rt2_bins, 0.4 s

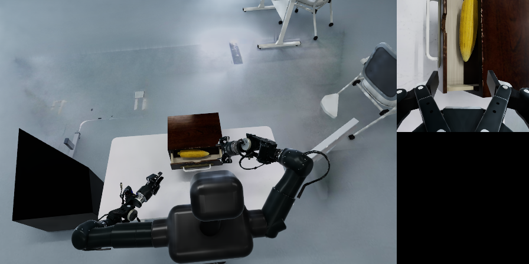R 423 -102 275, 34 49 -80, 92 -1 38, 73. L 348 231 188, 78 -57 -26, 34 3 94, 35. Camera -164 31 1378, 55 -3 -83, -9 -100 -3

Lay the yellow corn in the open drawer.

0 128 129 128 128 128 128 41 128 128 128 128 128 128 150
